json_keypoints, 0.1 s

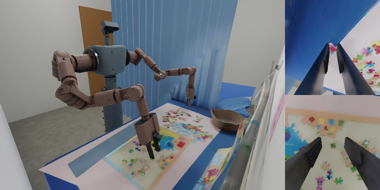R 625 -326 50, 30 0 -95, -1 -100 0, 50. L 586 379 32, 0 0 -100, 43 -90 -1, 15. Camera 882 -820 557, -52 78 -34, 83 56 0
{"right": {"points": [588.6, -325.7, 164.2, 625.0, -291.1, 49.8, 624.6, -360.7, 49.8]}, "left": {"points": [586.4, 378.2, 151.9, 593.3, 362.9, 31.8, 578.4, 394.6, 32.0]}}

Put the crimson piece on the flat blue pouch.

{"right": {"points": [588.7, -325.6, 164.2, 624.9, -290.8, 49.7, 624.5, -361.0, 49.7]}, "left": {"points": [586.0, 379.0, 157.9, 593.3, 364.9, 38.0, 580.4, 392.1, 37.8]}}
